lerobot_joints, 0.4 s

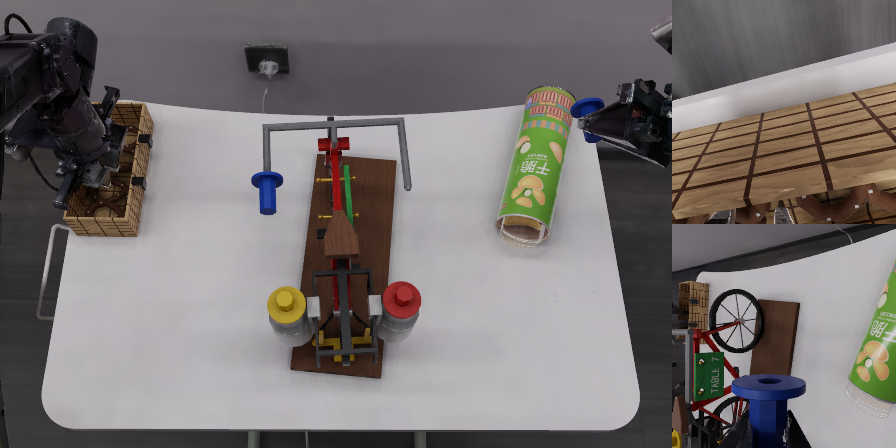R joints -12 99 79 -49 -46 3, 401 -264 242, 38 65 -66, 4 -72 -69, 17. L joints 1 137 104 -53 0 -74, 461 302 32, 2 -1 -100, 96 -26 2, 20. Camera 2 0 866, 42 0 -91, 0 -100 0
{"right_j1.pos": -11.9, "right_j2.pos": 99.5, "right_j3.pos": 79.5, "right_j4.pos": -48.8, "right_j5.pos": -45.6, "right_j6.pos": 2.9, "right_grip.pos": 19, "left_j1.pos": 0.6, "left_j2.pos": 136.8, "left_j3.pos": 103.7, "left_j4.pos": -52.5, "left_j5.pos": 0.3, "left_j6.pos": -74.5, "left_grip.pos": 23}

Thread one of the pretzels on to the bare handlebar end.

{"right_j1.pos": -12.1, "right_j2.pos": 99.8, "right_j3.pos": 79.8, "right_j4.pos": -49.6, "right_j5.pos": -46.8, "right_j6.pos": 2.4, "right_grip.pos": 0, "left_j1.pos": 0.7, "left_j2.pos": 138.3, "left_j3.pos": 102.8, "left_j4.pos": -50.1, "left_j5.pos": 0.3, "left_j6.pos": -74.0, "left_grip.pos": 21}
